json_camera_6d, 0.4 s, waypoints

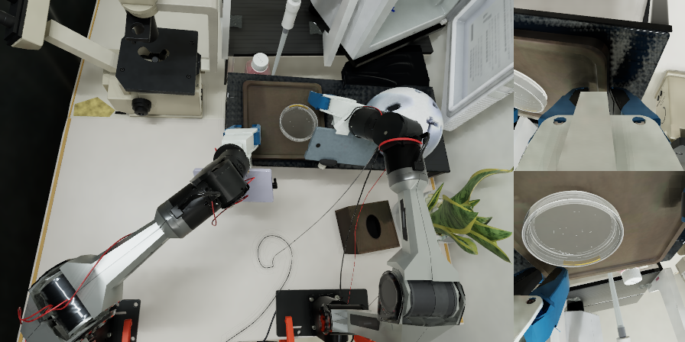R 152 -177 776, -29 -35 89, -94 -7 -33, 21. L -23 -94 732, 11 -30 95, -99 1 12, 20. Camera 854, 13 -24 -96
{"right": {"position": [0.152, -0.177, 0.776], "rotation": [-0.180, 0.933, 0.312, -0.940, -0.070, -0.333], "gripper": 0.021}, "left": {"position": [-0.023, -0.094, 0.732], "rotation": [0.050, 0.954, 0.296, -0.992, 0.013, 0.123], "gripper": 0.020}}

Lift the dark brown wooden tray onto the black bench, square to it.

{"right": {"position": [0.179, -0.180, 0.740], "rotation": [-0.212, 0.909, 0.358, -0.937, -0.085, -0.339], "gripper": 0.031}, "left": {"position": [-0.016, -0.097, 0.706], "rotation": [0.021, 0.957, 0.290, -0.987, -0.026, 0.157], "gripper": 0.020}}
